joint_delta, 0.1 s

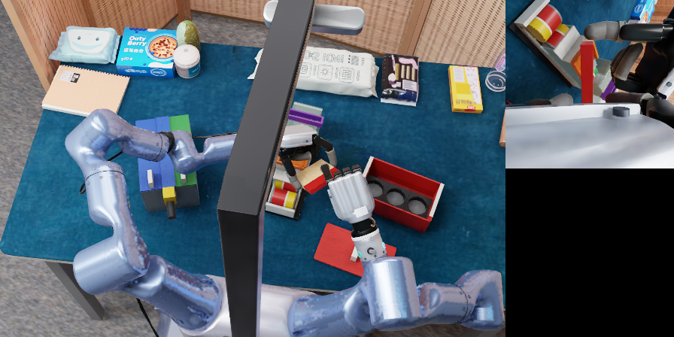R joints 14 -98 9 -93 -117 88 -45, 338 -123 229, 63 48 -61, 42 46 78, 33, tips -23 78 134, -28 130 133, -29 83 76, -47 87 73, -63 88 64. L joints -71 -79 -17 -90 81 30 -31, 358 -87 208, -63 -61 -47, 66 -75 9, 82, tips 33 59 138, 38 159 134, 36 85 76, 53 87 71, 71 91 66. Camera -339 -48 1463, 48 7 -87, 15 -99 0

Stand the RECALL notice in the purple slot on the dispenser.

R509484507522507497507498t500500500i500500500 L500500500500500500500477t500500500i500500500
